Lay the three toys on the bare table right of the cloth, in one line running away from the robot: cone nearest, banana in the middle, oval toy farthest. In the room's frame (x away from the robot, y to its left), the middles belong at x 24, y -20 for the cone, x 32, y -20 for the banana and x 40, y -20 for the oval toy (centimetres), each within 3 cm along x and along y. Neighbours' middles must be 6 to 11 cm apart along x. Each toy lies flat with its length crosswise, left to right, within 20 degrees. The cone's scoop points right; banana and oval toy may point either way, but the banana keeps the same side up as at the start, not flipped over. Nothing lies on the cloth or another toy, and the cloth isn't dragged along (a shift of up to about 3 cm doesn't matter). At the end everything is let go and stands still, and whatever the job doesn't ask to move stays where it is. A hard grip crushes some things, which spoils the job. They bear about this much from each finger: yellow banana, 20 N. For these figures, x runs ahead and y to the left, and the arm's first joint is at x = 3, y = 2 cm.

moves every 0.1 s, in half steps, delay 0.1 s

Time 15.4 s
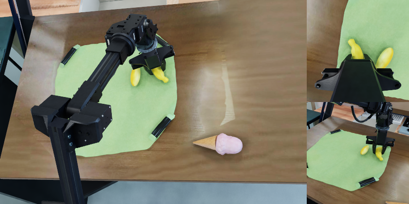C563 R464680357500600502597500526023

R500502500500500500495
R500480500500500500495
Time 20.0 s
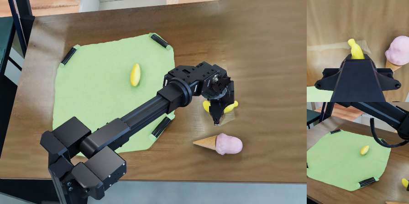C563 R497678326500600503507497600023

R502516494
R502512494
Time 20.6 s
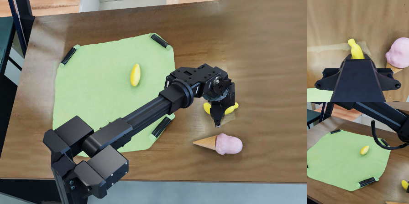C563 R497680325500600502507498600023

R501506498
hold
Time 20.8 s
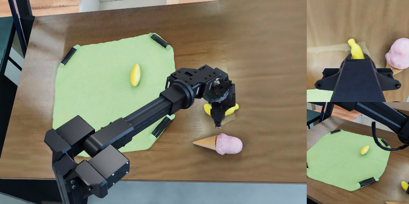C563 R497680325499600502507498600023

R500500500500500500518
R500498500500500500518
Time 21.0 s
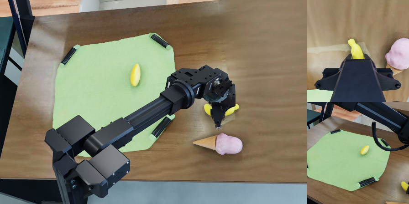C563 R497681325499600502507498600026

R500494500500500500511
R500490500
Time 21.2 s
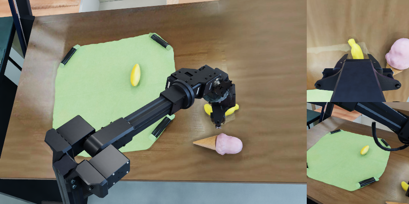C563 R497681325499600502507498600038

R498474499
R497458501
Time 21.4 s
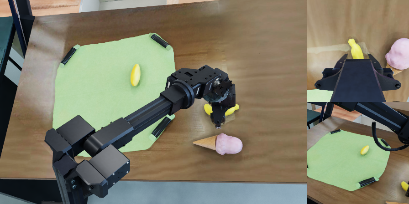C563 R497681325499600502507498600040

R487452510500486500500
R479450519503472499500
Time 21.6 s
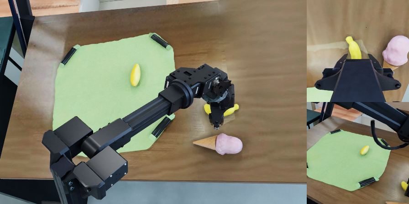C563 R496678324497600500505500600040

R469456528503466497500
R460462533503464499500
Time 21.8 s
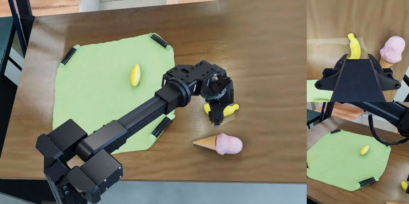C563 R495675324498600500496500600040

R451470538503460499500
R451476538503460499500
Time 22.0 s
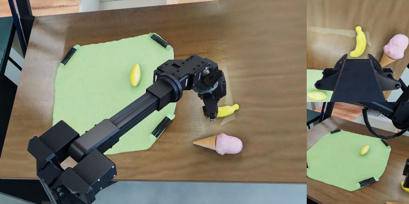C563 R492673326498600499486501599040

R449480537503460499500
R448484536503460499500
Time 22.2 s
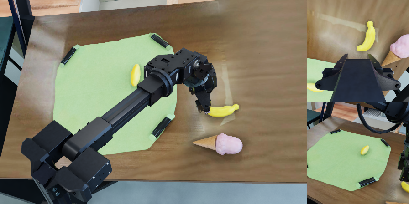C563 R487671330499600499469500595040

R446486536502460501500
R446488536502460501500
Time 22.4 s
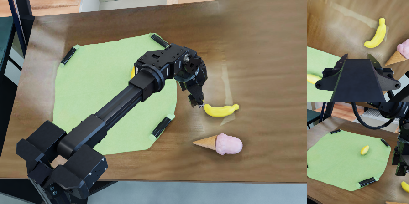C563 R483671333499600499456500590040

R446490536502460501500
R446490534502460501500
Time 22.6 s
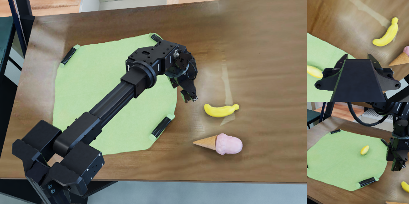C563 R479671335499600499444500583040

R446490536504460502500
R446490536504462502500
